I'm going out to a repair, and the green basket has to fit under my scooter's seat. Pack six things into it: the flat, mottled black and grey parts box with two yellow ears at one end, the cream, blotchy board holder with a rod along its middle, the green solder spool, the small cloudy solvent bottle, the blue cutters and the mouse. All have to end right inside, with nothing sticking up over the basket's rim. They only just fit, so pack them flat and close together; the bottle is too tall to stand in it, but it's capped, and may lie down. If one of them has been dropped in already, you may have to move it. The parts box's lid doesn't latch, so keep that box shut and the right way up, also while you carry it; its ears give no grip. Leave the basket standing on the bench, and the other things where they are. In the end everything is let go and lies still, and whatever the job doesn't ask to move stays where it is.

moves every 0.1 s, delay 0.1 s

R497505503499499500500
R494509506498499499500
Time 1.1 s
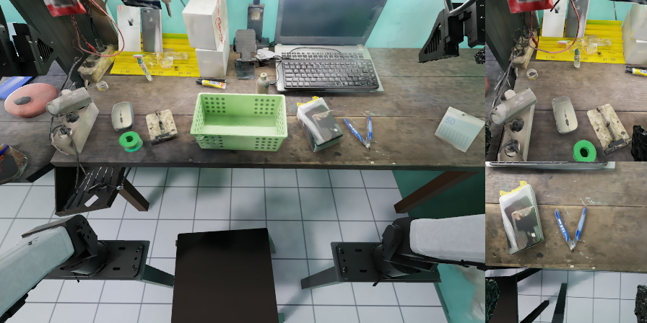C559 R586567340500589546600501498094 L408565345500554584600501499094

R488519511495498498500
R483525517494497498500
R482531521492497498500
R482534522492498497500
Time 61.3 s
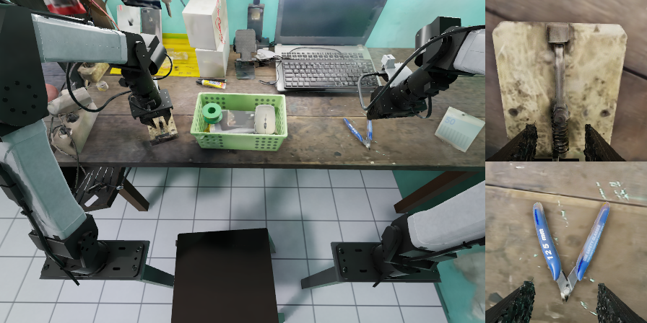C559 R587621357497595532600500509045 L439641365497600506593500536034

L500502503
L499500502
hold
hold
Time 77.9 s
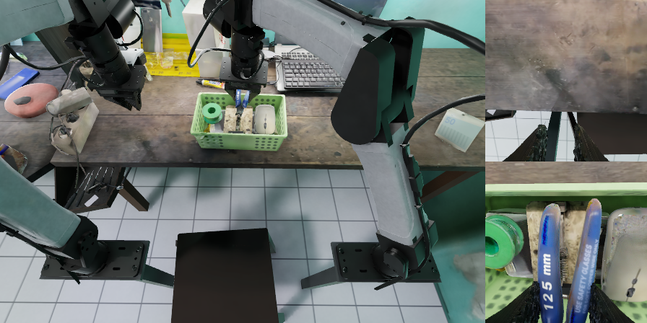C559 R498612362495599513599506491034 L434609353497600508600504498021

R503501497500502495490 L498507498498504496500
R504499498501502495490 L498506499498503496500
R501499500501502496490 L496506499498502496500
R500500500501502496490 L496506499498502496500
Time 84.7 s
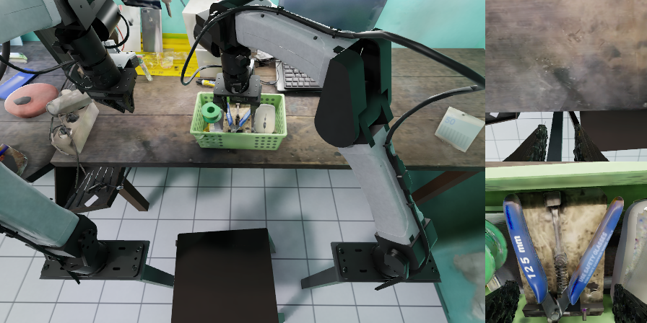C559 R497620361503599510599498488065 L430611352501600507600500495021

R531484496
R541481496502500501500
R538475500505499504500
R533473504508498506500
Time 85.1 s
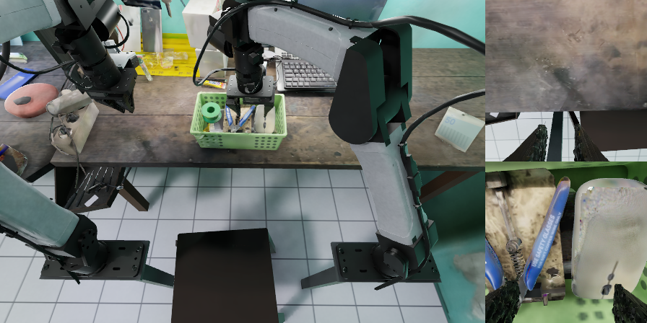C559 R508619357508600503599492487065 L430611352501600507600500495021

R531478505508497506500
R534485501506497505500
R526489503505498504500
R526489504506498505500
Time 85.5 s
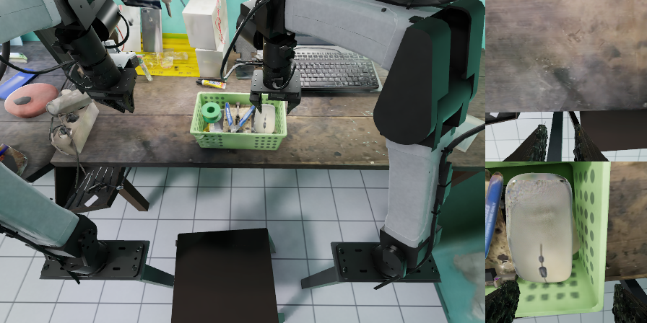C559 R521615355507600504599493486065 L430611352501600507600500495021

R528489504506497505500
R536489501506497504500
R526488505507497504500
R526488505508497504500
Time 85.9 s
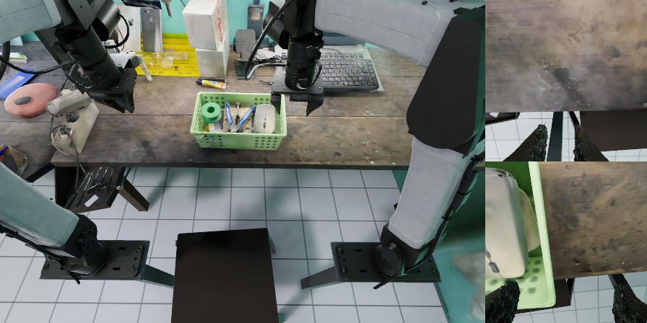C559 R532614353507600503599494486065 L430611352501600507600500495021

R528490504507497504500
R534492501506497504500
R526491504507498504500
R522491505507497503500
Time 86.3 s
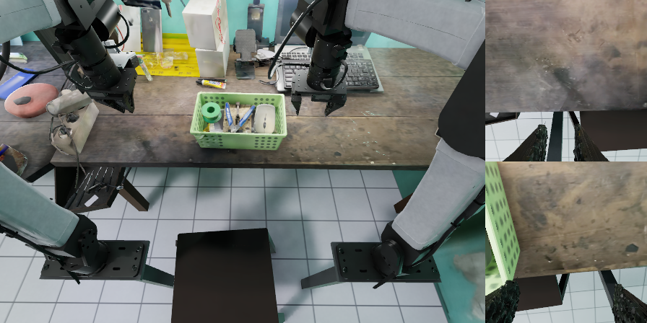C559 R543612351506600503599495485065 L430611352501600507600500495021

R518492505507496503500
R519494504506496503500
R520493504506497503500
R513493505507497503500
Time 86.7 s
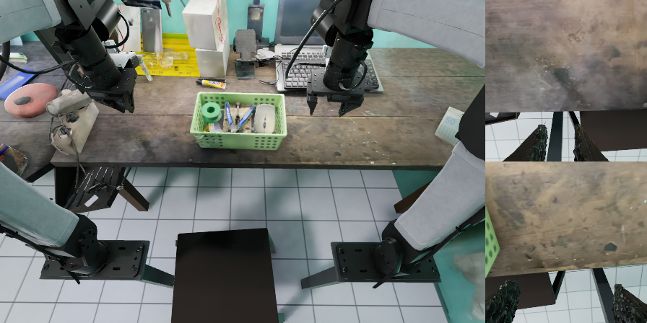C559 R550611350505600503599496486065 L430611352501600507600500495021

R508493506507497503500
R506494506507497503500
R507494506507498502500
R508494506506498502500
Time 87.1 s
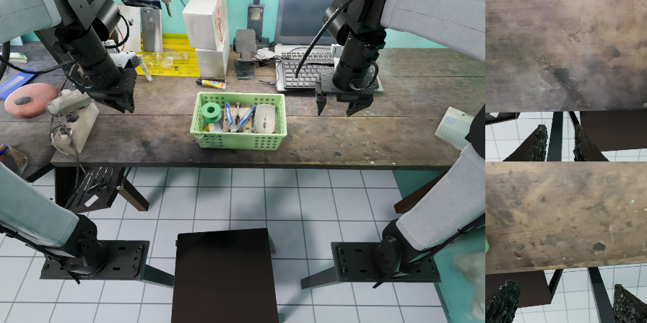C559 R554611349504600503599496487065 L430611352501600507600500495021

R508494506506498502500
R509494506506499502500
R506494505506499502500
R503494506507499502500
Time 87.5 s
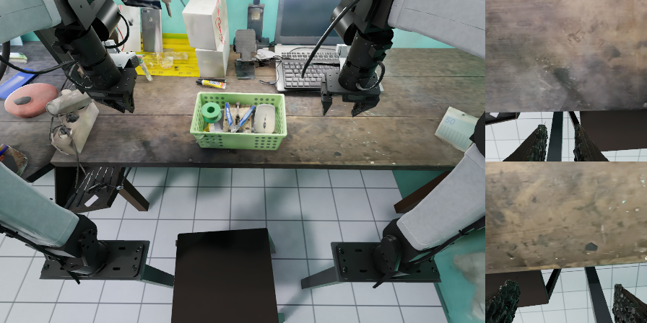C559 R557611349504600503599496487065 L430611352501600507600500495021

R500494506506498502500
R500495506506498502500
R500495507506499502500
R500495507506499502500
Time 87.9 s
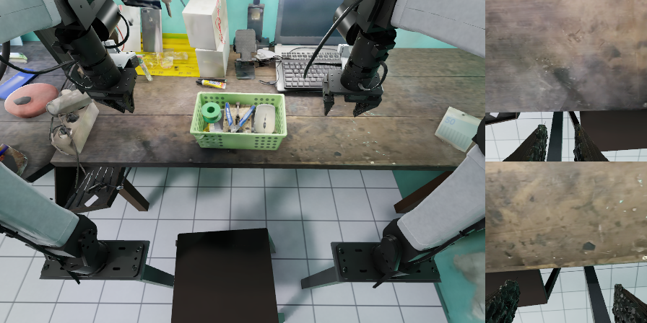C559 R557611349504600504599496488065 L430611352501600507600500495021

R499495506506499502500
R499497505504499502500
R499499504
R500501502
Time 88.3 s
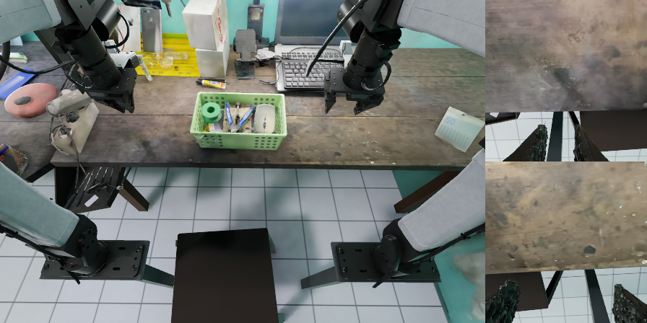C559 R557609350502600508599499489065 L430611352501600507600500495021

hold
hold
hold
hold
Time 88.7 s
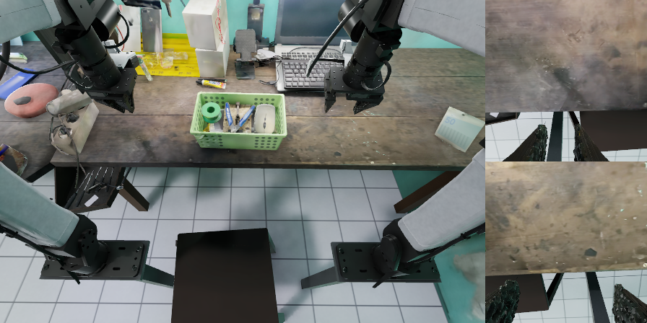C559 R557609350502600509599499489065 L430611352501600507600500495021

hold
hold
hold
hold
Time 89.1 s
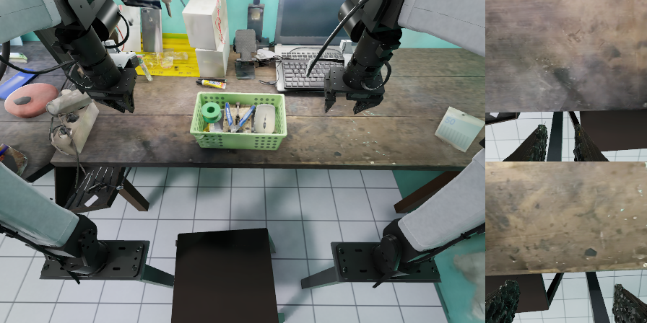C559 R557609350502600509599499489065 L430611352501600507600500495021

hold
hold
hold
hold
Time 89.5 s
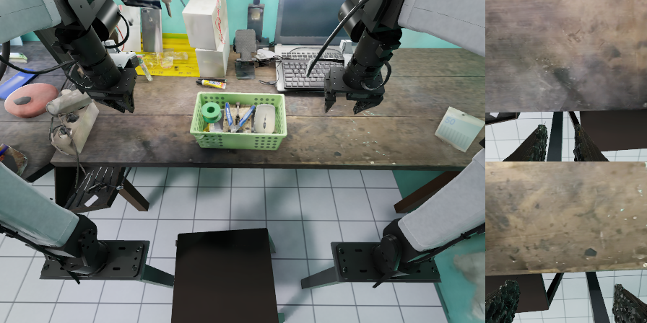C559 R557609350502600509599499489065 L430611352501600507600500495021

hold
hold
hold
hold
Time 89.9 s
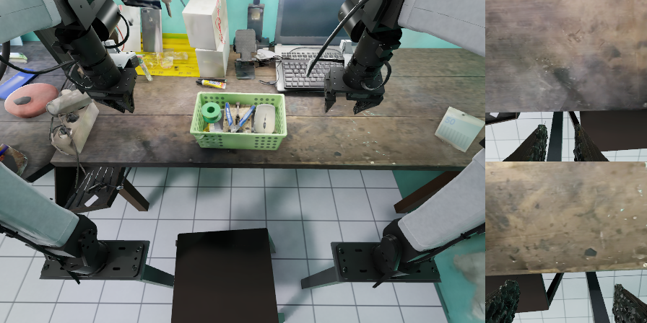C559 R557609350502600509599499489065 L430611352501600507600500495021

done
